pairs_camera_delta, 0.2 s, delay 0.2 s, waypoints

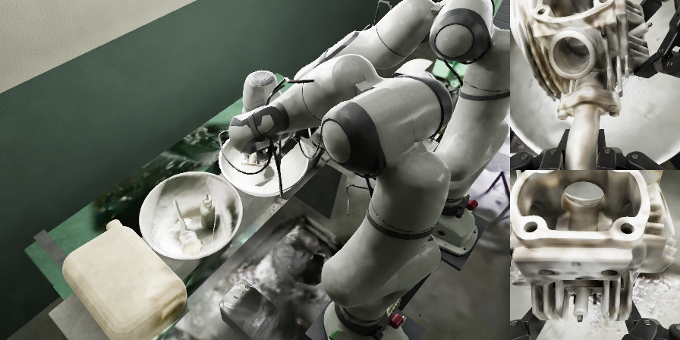R 85 -49 1331, -59 70 42, 26 -32 91, 75. L -3 -32 1233, -4 56 83, 95 29 -15, 27. Camera 1070, 0 -65 -76

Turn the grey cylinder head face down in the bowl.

R: position x=+0 y=+3 z=+18 rotation rx=+10.3 ry=+0.1 rz=-4.3 grip=-40 | L: position x=+8 y=+17 z=+16 rotation rx=+9.9 ry=-1.6 rz=+0.4 grip=-27
